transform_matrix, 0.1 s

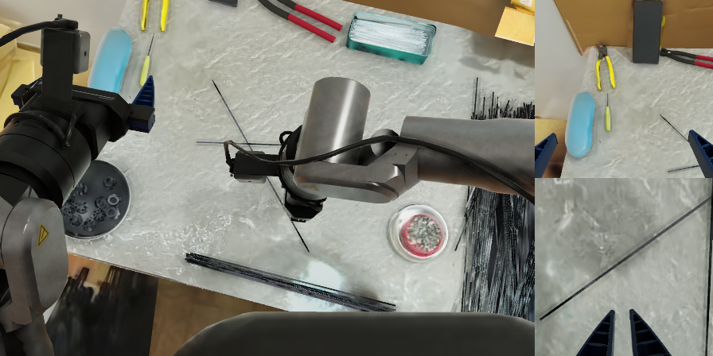R 345 -51 62, 3 8 -100, 100 -8 3, 12. L 445 210 263, 83 -14 -54, -18 -98 -1, 101. Camera 149 7 860, 26 -1 -96, 1 -100 1
right matrix: 0.077 0.996 0.035 0.345 0.994 -0.079 0.075 -0.051 0.078 0.029 -0.997 0.062; gripper: 0.012
left matrix: 0.533 -0.177 0.827 0.445 -0.106 -0.984 -0.143 0.210 0.839 -0.011 -0.543 0.263; gripper: 0.101

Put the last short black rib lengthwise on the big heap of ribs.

right matrix: 0.037 0.998 0.054 0.415 0.995 -0.042 0.095 -0.040 0.097 0.050 -0.994 0.062
